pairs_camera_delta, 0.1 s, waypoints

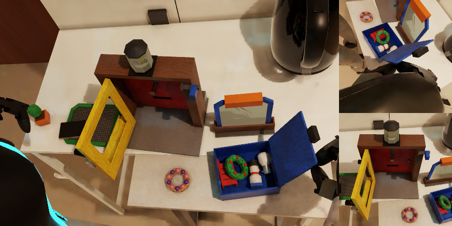R 247 90 573, -37 -2 93, 44 -88 15, 0, tips -28 83 122, -23 90 119, -56 44 54. L -299 45 671, 45 61 66, 58 -76 30, 28, tips 7 66 131, 3 101 134, 43 41 59. Camera 708, -20 -47 -86

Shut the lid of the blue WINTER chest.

R: position x=-59 y=+0 z=+1 rotation rx=-1.2 ry=-1.5 rz=-11.8 thumb thumb_x=+0 thumb_y=+0 thumb_z=+0 index index_x=+0 index_y=+1 index_z=+0 middle middle_x=+0 middle_y=+0 middle_z=+0 | L: position x=+0 y=+1 z=+0 rotation rx=-0.4 ry=+0.2 rz=-0.1 grip=-1 thumb thumb_x=+0 thumb_y=+0 thumb_z=+0 index index_x=+0 index_y=-1 index_z=+0
